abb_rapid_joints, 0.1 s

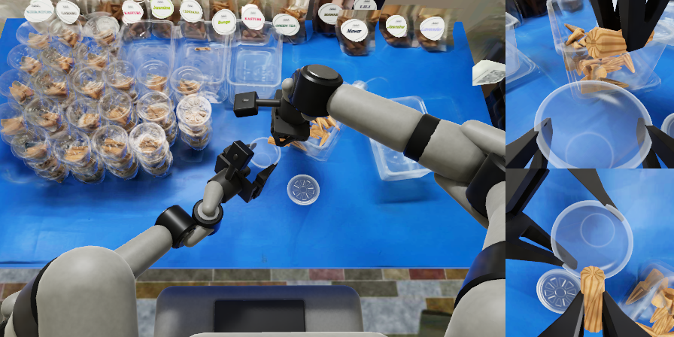R joints -50 28 -62 -97 -6 57 -69, 441 -42 115, -12 16 -98, 99 -8 -13, 12. L joints -1 40 -45 -101 19 -10 -3, 432 -7 54, 67 -70 -22, -72 -69 0, 60. Camera 42 36 869, 41 -2 -91, -2 -100 2
T_ROB_R: MoveAbsJ [-49.6,27.9,-62.0,-96.8,-6.2,57.0,-68.7], vmax, fine, tool0;
T_ROB_R: g_MoveTo 11.6;
T_ROB_L: MoveAbsJ [-1.0,39.6,-45.4,-101.3,19.3,-10.3,-2.6], vmax, fine, tool0;
T_ROB_L: g_MoveTo 60.2;

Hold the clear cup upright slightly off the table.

T_ROB_R: MoveAbsJ [-49.5,23.5,-62.7,-94.3,-7.2,55.9,-69.5], vmax, fine, tool0;
T_ROB_R: g_MoveTo 6.8;
T_ROB_L: MoveAbsJ [-0.7,39.5,-45.4,-101.0,18.8,-10.5,-2.3], vmax, fine, tool0;
T_ROB_L: g_MoveTo 55.5;
